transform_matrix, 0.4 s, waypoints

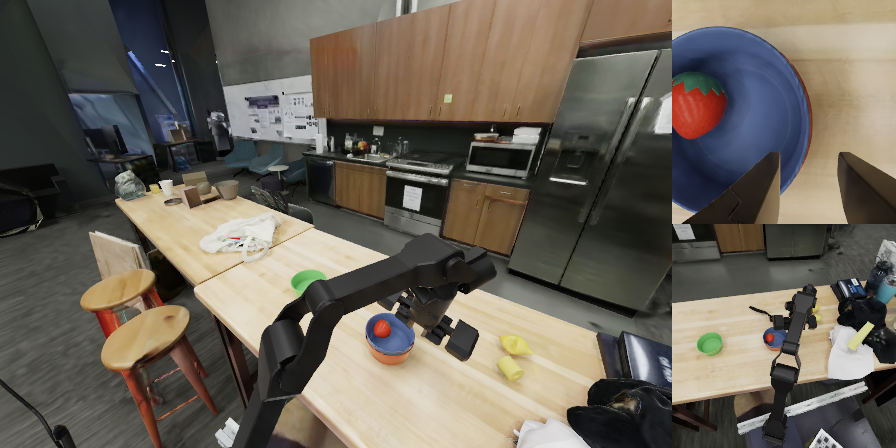R 368 -200 124, 32 16 -93, -15 -96 -22, 22. Camera -45 -255 566, 77 46 -43, 50 -87 -4
matrix: 0.934 -0.150 0.324 0.368 -0.211 -0.964 0.161 -0.200 0.288 -0.219 -0.932 0.124; gripper: 0.022

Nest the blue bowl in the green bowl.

matrix: 0.934 -0.147 0.326 0.384 -0.206 -0.966 0.155 -0.193 0.292 -0.212 -0.933 0.067
